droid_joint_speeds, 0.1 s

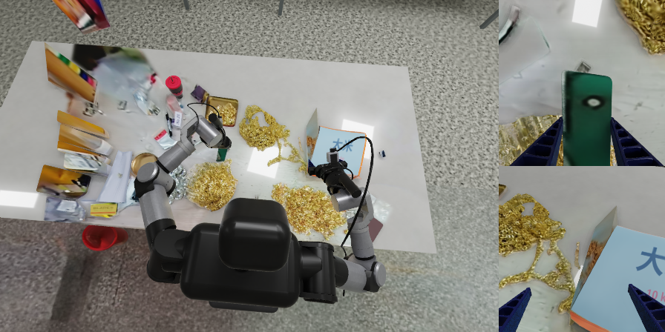R joints 2 -49 -13 -128 -51 59 -85, 438 -317 207, 79 22 -57, 27 -96 0, 103. L joints -66 44 -47 -75 67 81 49, 492 150 121, 20 -13 -97, -1 -99 13, 48. Camera 58 -12 1209, 30 2 -95, 8 -100 1

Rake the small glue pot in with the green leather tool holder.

[0.15, 0.20, 0.15, -0.25, -0.02, -0.26, -0.15, 0.33, -0.09, -0.13, 0.02, 0.06, 0.01, 0.21, -0.48, 0.97]
